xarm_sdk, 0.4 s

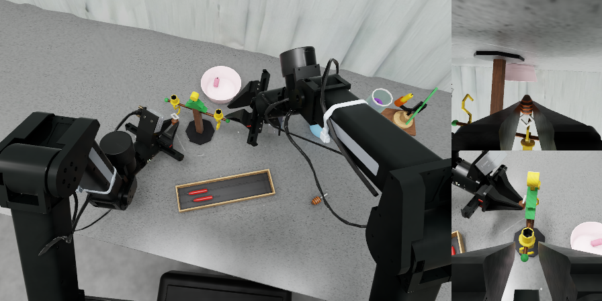R 451 26 168, 10 77 -64, 99 -11 1, 25. L 451 172 70, 85 -43 -30, 44 90 -6, 16. Camera 133 12 743, 36 2 -93, 11 -99 2
right.set_servo_cartesian([451.2, 26.5, 167.9, 178.9, -50.4, 84.3])
right.set_gripper_position(257)
left.set_servo_cartesian([451.0, 172.2, 70.2, -168.0, 71.9, 165.5])
left.set_gripper_position(165)

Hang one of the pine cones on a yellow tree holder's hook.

right.set_servo_cartesian([451.4, 26.6, 167.9, 178.7, -50.4, 84.5])
right.set_gripper_position(265)
left.set_servo_cartesian([454.5, 172.6, 69.2, -167.3, 68.7, 169.6])
left.set_gripper_position(0)
